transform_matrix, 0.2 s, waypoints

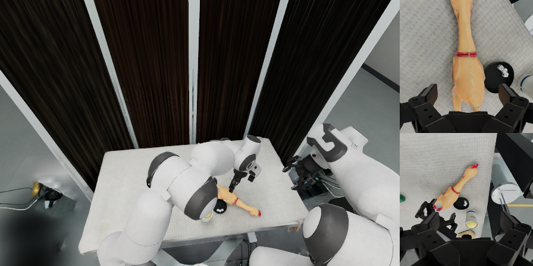R 365 -364 308, -7 49 -87, -99 -13 1, 85. L 432 -155 115, -19 14 -97, -80 55 23, 85. Camera -117 54 1071, 71 -1 -71, 2 -100 3
right matrix: 0.114 -0.991 -0.071 0.365 -0.860 -0.135 0.492 -0.364 -0.497 0.005 -0.868 0.308; gripper: 0.085
left matrix: -0.566 -0.802 -0.189 0.432 -0.824 0.549 0.138 -0.155 -0.007 0.234 -0.972 0.115; gripper: 0.085

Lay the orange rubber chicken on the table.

left matrix: -0.521 -0.832 -0.191 0.425 -0.854 0.506 0.124 -0.150 -0.007 0.228 -0.974 0.086
